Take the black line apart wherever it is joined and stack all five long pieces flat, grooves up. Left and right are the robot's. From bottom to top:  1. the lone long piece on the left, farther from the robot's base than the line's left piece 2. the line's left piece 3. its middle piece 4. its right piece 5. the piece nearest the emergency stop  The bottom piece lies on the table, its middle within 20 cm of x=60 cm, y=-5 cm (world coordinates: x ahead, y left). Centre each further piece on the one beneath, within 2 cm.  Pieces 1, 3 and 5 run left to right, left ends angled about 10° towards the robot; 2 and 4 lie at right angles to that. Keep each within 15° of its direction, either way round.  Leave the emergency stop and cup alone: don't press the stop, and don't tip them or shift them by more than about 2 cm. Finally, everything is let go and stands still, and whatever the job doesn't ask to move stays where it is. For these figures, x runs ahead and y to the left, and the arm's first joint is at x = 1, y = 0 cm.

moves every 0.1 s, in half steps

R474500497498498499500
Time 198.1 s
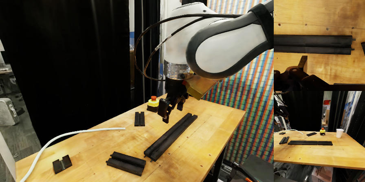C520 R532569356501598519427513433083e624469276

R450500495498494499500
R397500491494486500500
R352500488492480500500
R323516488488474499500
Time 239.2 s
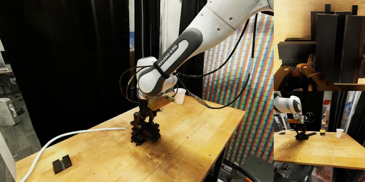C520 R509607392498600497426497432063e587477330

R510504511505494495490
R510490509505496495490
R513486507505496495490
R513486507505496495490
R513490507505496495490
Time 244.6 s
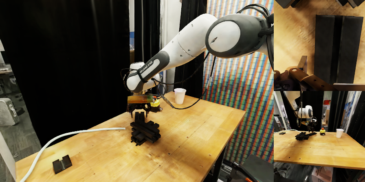C520 R501617432501600499400501502083e573501351

hold
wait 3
R499508502
R499512504
R497518505
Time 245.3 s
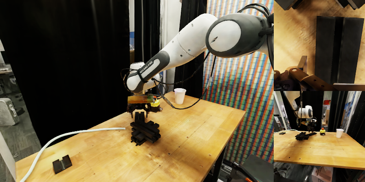C520 R502617431501600499400501502083e573501351

R497522505
R496526507
R494528509
R493530511
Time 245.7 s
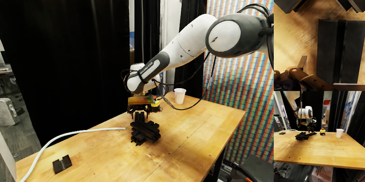C520 R502619430502600499400502502083e573501351

R493530511
R493526511
R493520511
R492516514503500503460
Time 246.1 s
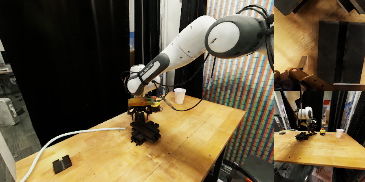C520 R502620430502600498400502502082e573501351

R490512516503500503460
R490512516503500503460
R492512514501500502460
R492512514501500502460
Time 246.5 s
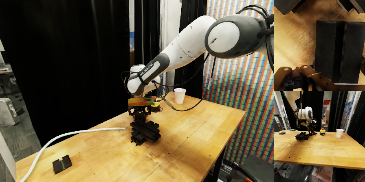C520 R502620430501600499400501502063e573501351

R492512514501500502460
R492512514501500502460
R492512514
R492512514
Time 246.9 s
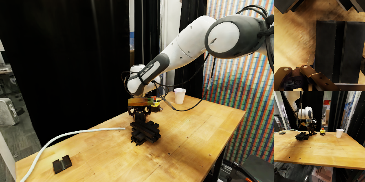C520 R502620431501600499400501502063e573502351

R494512513
R496512509
R499512504
R500512500
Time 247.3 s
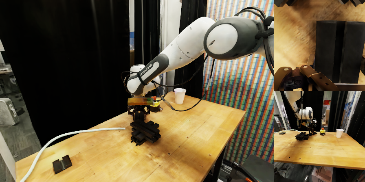C520 R501620432500600500400500502063e572503352

R501512498
R502512499
R502512499
R499488502
R497464505
R493416504
R487366501
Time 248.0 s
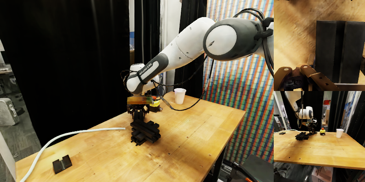C520 R500617434499600501400499503063e572502351

R493344455499518498490
R502336405497538497490
R518372347497564497490
R534410308497582495490
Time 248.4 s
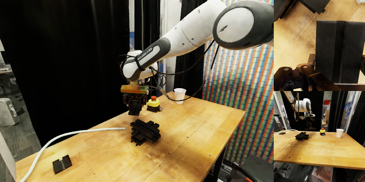C520 R495600427497600500402497522063e575494344

R553448291496590493490
R564468291500594494490
R567486319501580496490
R564498345501564498490
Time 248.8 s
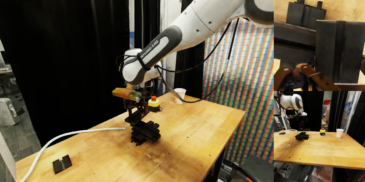C520 R497598401500600499420500559063e578482331

R557510393501544498490
R550518430501528498490
R539516461502518501490
R531512475502512501490
